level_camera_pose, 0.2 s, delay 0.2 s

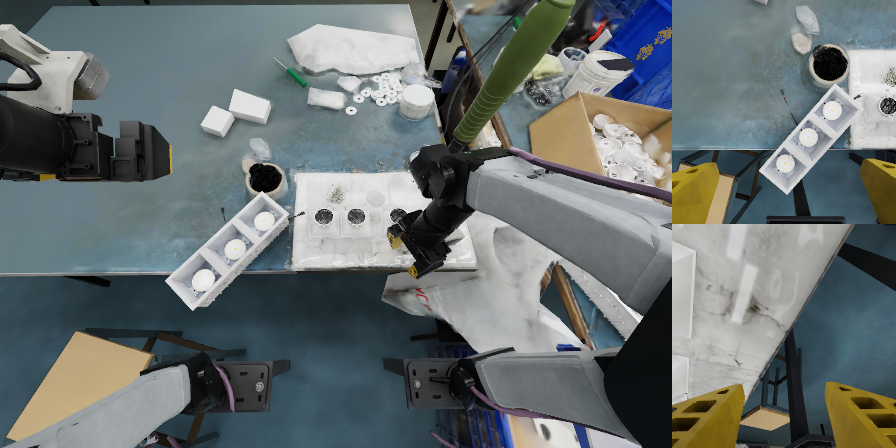R 141 496 170, -21 97 -15, 46 -4 -89, 54. L -276 254 213, -2 89 46, 100 1 3, 94. Camera 556, 0 90 44, 100 0 0
R535624293479597485546496411054 L431563303498589546600501503094

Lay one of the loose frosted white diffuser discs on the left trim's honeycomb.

R553624295474596495522501402054
